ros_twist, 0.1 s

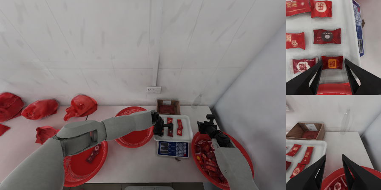R 528 -367 182, 82 0 -57, 0 -100 0, 45. L 495 -79 101, -9 -36 -93, -98 21 1, 60. Base. Camera 159 61 912, 66 0 -75, 0 -100 0

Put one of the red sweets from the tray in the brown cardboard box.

right_twist: {linear: {x: 0.000, y: 0.000, z: 0.000}, angular: {x: 0.00, y: 0.00, z: 0.00}}
right_gripper: {position: 0.046}
left_twist: {linear: {x: 0.003, y: -0.013, z: 0.146}, angular: {x: -0.09, y: -0.03, z: 0.06}}
left_gripper: {position: 0.061}
cmd_vel: {linear: {x: 0.000, y: 0.000}, angular: {z: 0.00}}
